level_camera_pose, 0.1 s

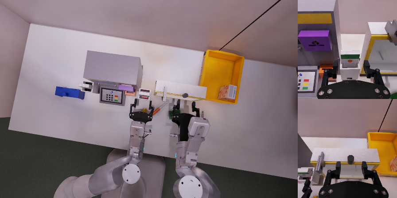R 127 550 3, 12 49 87, 99 0 -14, 45. L -25 639 11, 13 34 93, 99 0 -14, 52. Camera 812, 0 100 5, 100 0 0
R532638251512549587599500486045 L494660253513534593599500486052

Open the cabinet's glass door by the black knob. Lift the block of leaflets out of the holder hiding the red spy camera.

R532640252512548587599501486038 L494660255513534593599500486054
